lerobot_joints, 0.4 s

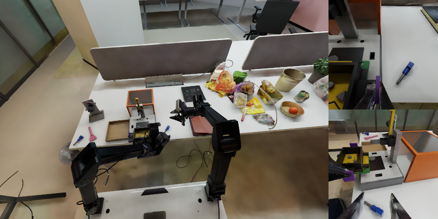R joints 1 109 80 -32 -67 -59, 417 -138 164, 18 92 -34, 98 -19 -1, 33. L joints -60 109 68 -5 -50 -39, 343 -28 106, 87 -1 -49, 0 -100 1, 6. Camera -89 -68 831, 64 -3 -77, -9 -100 -3
{"right_j1.pos": 1.4, "right_j2.pos": 108.7, "right_j3.pos": 79.8, "right_j4.pos": -31.6, "right_j5.pos": -66.6, "right_j6.pos": -59.0, "right_grip.pos": 38, "left_j1.pos": -60.5, "left_j2.pos": 108.9, "left_j3.pos": 68.2, "left_j4.pos": -5.4, "left_j5.pos": -50.3, "left_j6.pos": -39.2, "left_grip.pos": 7}

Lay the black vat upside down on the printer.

{"right_j1.pos": 1.4, "right_j2.pos": 108.7, "right_j3.pos": 79.8, "right_j4.pos": -31.6, "right_j5.pos": -66.6, "right_j6.pos": -59.0, "right_grip.pos": 39, "left_j1.pos": -61.7, "left_j2.pos": 107.5, "left_j3.pos": 67.5, "left_j4.pos": -7.0, "left_j5.pos": -53.4, "left_j6.pos": -40.5, "left_grip.pos": 0}
